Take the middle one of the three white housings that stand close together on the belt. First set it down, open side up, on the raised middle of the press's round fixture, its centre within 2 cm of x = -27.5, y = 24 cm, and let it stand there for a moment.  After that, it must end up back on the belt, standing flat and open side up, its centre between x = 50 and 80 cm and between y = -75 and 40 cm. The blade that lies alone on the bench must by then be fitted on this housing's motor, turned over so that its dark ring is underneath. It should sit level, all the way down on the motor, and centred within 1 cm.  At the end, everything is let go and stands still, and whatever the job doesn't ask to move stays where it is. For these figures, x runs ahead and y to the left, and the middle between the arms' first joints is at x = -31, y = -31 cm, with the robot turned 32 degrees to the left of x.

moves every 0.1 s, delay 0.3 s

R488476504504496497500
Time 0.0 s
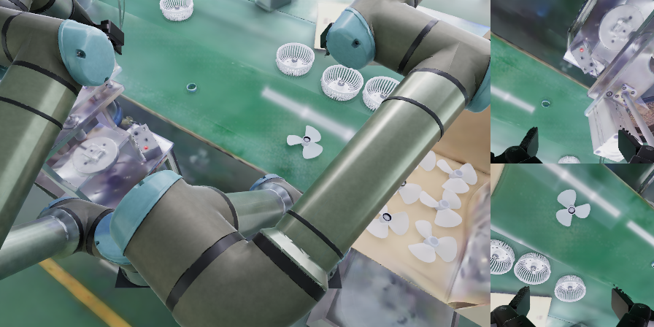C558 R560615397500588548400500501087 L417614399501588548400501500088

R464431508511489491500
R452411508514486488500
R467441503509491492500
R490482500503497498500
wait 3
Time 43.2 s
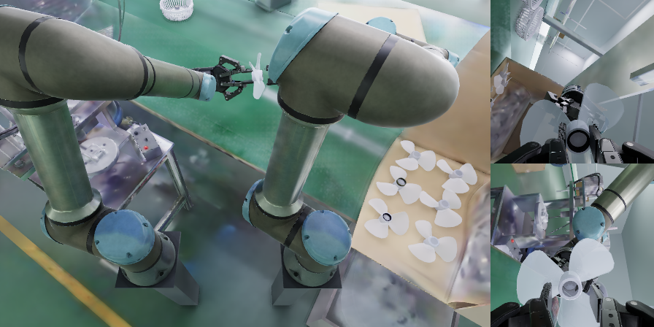C558 R517652421402518508483402509044 L509654423598482492488414549028

R497501501501500501500
R498500500
R497500500
R498500500
R497500501
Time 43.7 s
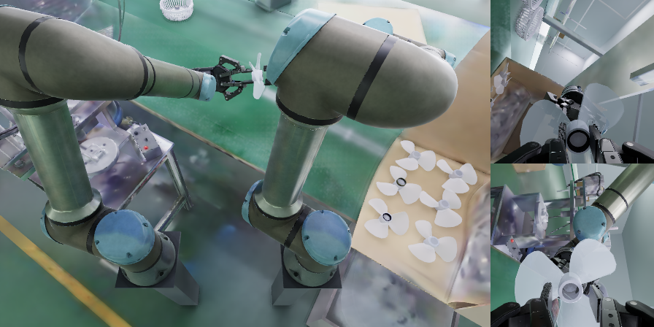C558 R516652421402517508483402509044 L509654423598482492488414549028

R497500501
R497500501
R497501500
R497501500
R497501500
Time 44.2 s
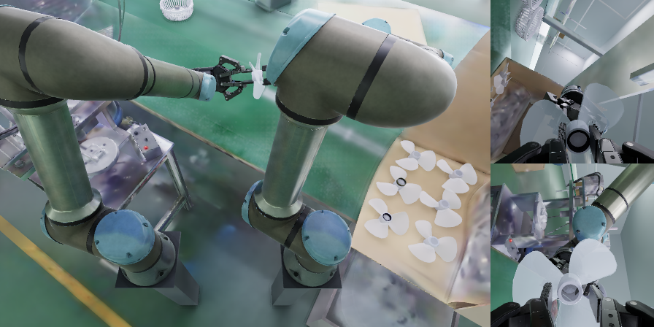C558 R514652421402517508484402509044 L509654423598482492488414549028

R497500500
R498500500
R499499500500500500460
R500499501500500500460
R500499501500500500460
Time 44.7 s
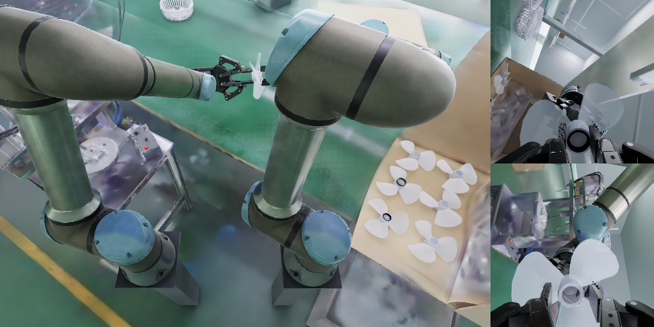C558 R513653421402517508484402509044 L509654423598482492488414549028

R500499501500500500470
R500500501500501500470
R500500501500501500470
L500501500500501501540
L500500500500501501540
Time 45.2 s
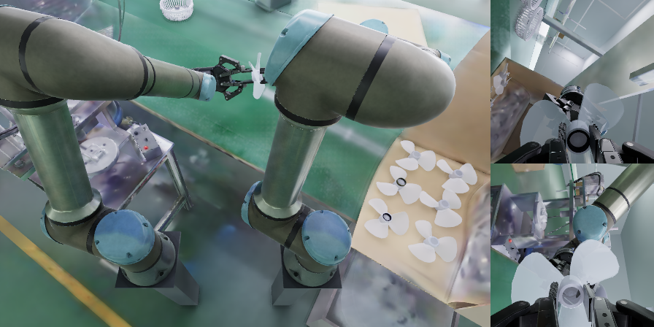C558 R513653421402517508484402509030 L509654423598482493488414549028

L500500500500501500540
L500499501500500499540
L500499501500500500540
L500500500500500501528
L500499500500500500516
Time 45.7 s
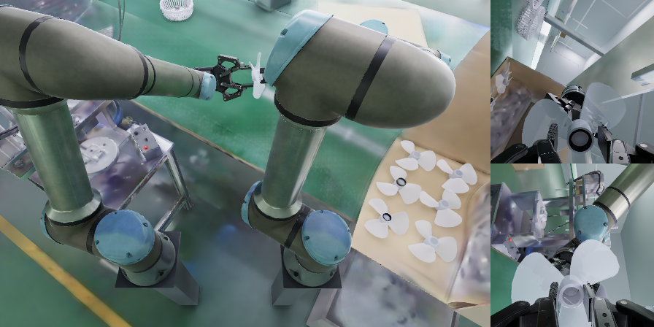C558 R513653421402517508484402509030 L509654423598483492489414549054

hold
hold
hold
hold
R502501500500498499490
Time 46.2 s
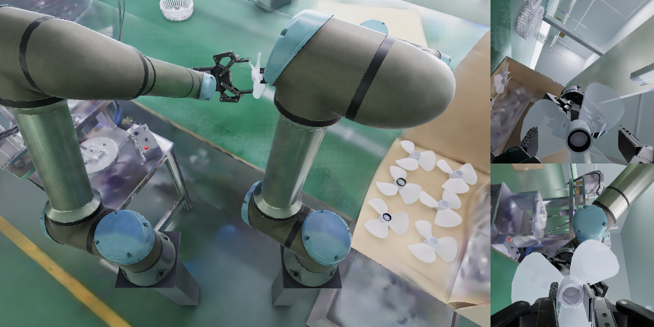C558 R513653421402517508484402509030 L509654423598482492489414549088

R507507502499495495490
R516516506497491490490
R527527511496488483490
R539537518495486477490
R552546528494486470490
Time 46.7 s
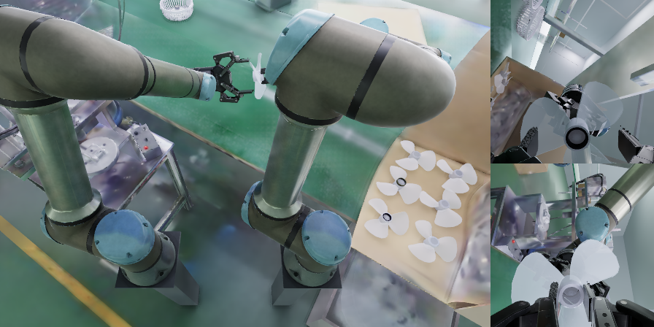C558 R515655422403522503478403509030 L509654423598482492489414550088

R566552540493489464490
R579553552494493459490
R589550563497499456490
R594542573500504456490
R595531579503509456490
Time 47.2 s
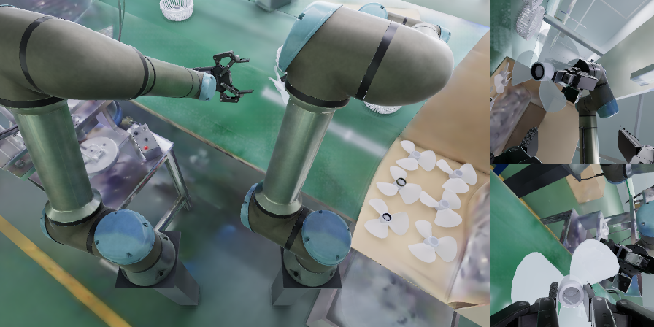C558 R537673433421559484439421510030 L509654423598482492489414549088

R591519580505513459490
R581508574507515464490
R568501563508515470490
R550497548507512478490
R531497530505508486490
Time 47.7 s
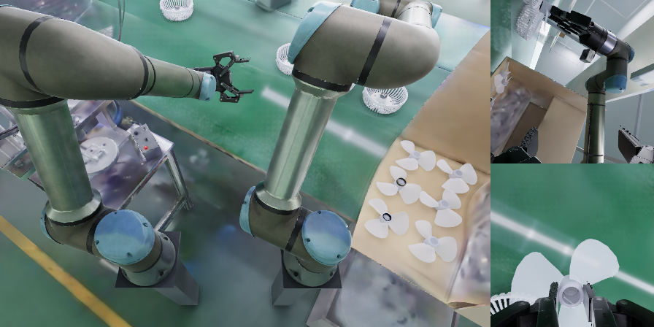C558 R583688469479598492404482522030 L509654423598482492489414549088

R513498514503503494490
R503500504
hold
hold
hold
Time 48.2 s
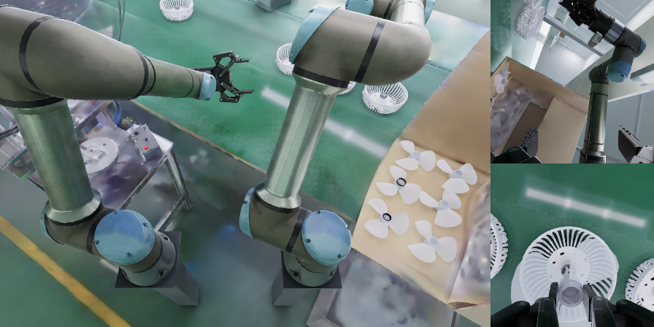C558 R597687482500600500405500532030 L509654423598482492489414549088

R499506500
R500512499
R500517498
R500518498
R500517498
R501517499
R501517499
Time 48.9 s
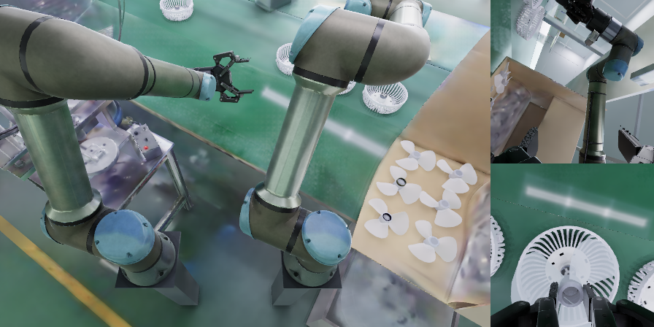C558 R597691482500600501405500532030 L509654423598482492489414549088

R501518499
R501519499
R501519499
R501518499
R501513499
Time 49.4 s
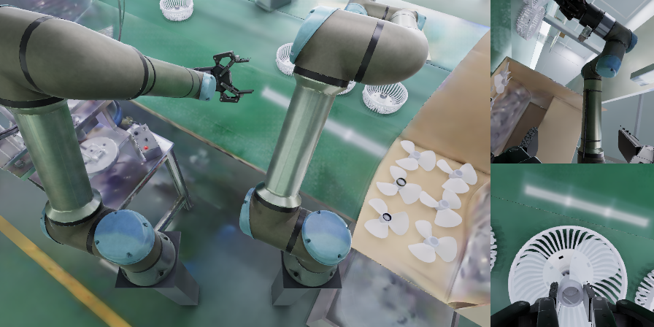C558 R596698482500600501405500532030 L509654423598482492489414549088

R501514500
R501515500
R501514499
R501510499
R501508499
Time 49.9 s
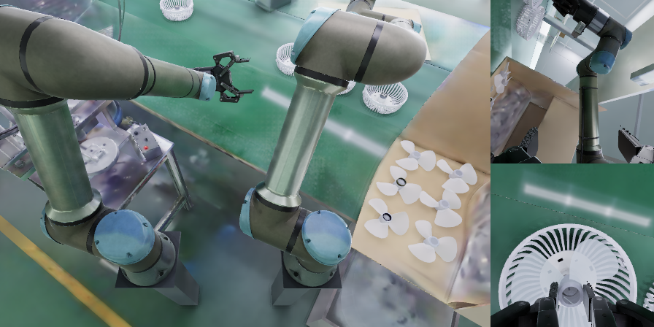C558 R596704482500600501405500532030 L509654423598482492489414549088

R501508499
R501508499
R501506499
R501504499
R501502499499500500514
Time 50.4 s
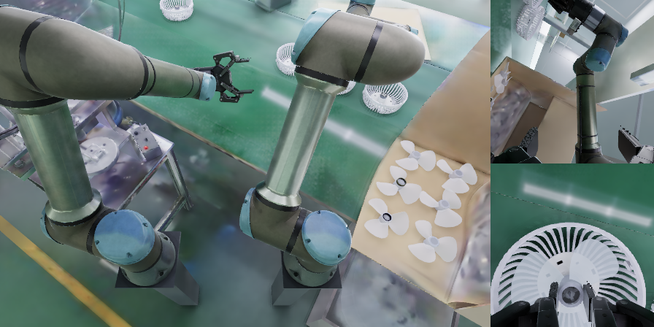C558 R596708482500600501405500532030 L509654423598482492489414549088

R501501499499500500514
R501501500499500500514
R501501500500500500510
R501494500500500500540
R501488500500500500540
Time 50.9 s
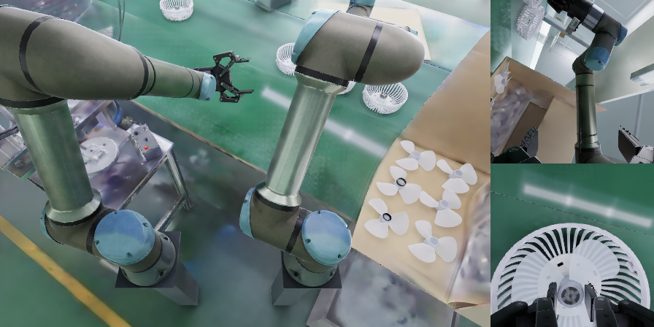C558 R596709481500600500405500532044 L509654423598482492489414549088

R500482500500500500540
R500481501500500500537
R500481500500500500524
R500482501500500500512
R500481501
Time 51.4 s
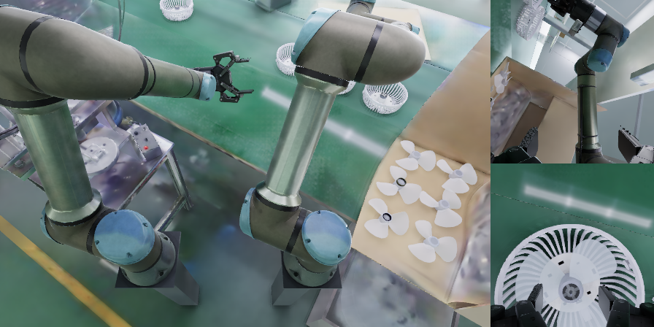C558 R597706481500600500405500532069 L509654423598482492489414549088

R500481501
R500481500
R500482500
R500487501
R500493501
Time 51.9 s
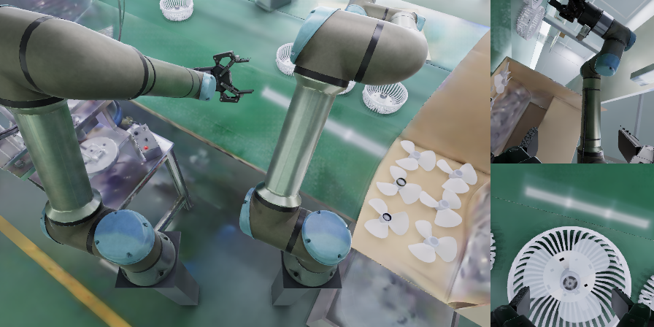C558 R597698481500600499405500532087 L509654423598482492489414549088

R500497501
hold
hold
hold
hold
